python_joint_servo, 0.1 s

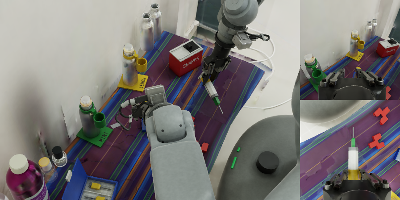R joints 53 39 -114 120 -3 -10 -38, 367 -177 83, 15 18 -97, 55 80 23, 25. L joints -12 -20 62 -123 -81 26 -11, 475 82 212, 54 -56 -63, -71 -71 1, 28. Camera 141 676 1068, 29 -55 -78, -89 -46 0
right.servo_j([0.932, 0.685, -1.996, 2.096, -0.046, -0.178, -0.662])
right.gripper.move(0.025)
left.servo_j([-0.209, -0.357, 1.086, -2.141, -1.418, 0.452, -0.199])
left.gripper.move(0.028)

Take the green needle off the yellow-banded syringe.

right.servo_j([0.947, 0.656, -2.007, 2.171, -0.120, -0.254, -0.613])
right.gripper.move(0.000)
left.servo_j([-0.216, -0.340, 1.102, -2.166, -1.370, 0.481, -0.117])
